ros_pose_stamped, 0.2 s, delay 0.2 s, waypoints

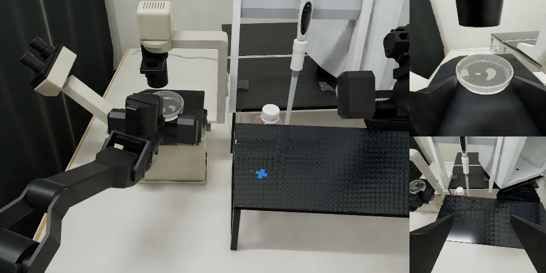R 355 -286 396, 75 0 -66, 0 -100 1, 86. L 583 78 177, 94 -15 -30, -16 -99 -1, 83. Camera -113 -5 769, 72 -2 -69, -2 -100 0
right_pose: {position: {x: 0.3555, y: -0.2855, z: 0.3956}, orientation: {x: 0.912, y: 0.003, z: 0.411, w: 0.003}}
right_gripper: {position: 0.0860}
left_pose: {position: {x: 0.5834, y: 0.0776, z: 0.1767}, orientation: {x: 0.802, y: -0.067, z: 0.591, w: 0.046}}
left_gripper: {position: 0.0825}

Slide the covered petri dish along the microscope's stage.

right_pose: {position: {x: 0.3555, y: -0.2856, z: 0.3964}, orientation: {x: 0.911, y: 0.003, z: 0.412, w: 0.004}}
left_pose: {position: {x: 0.5834, y: 0.0776, z: 0.1767}, orientation: {x: 0.801, y: -0.068, z: 0.593, w: 0.045}}
left_gripper: {position: 0.0737}
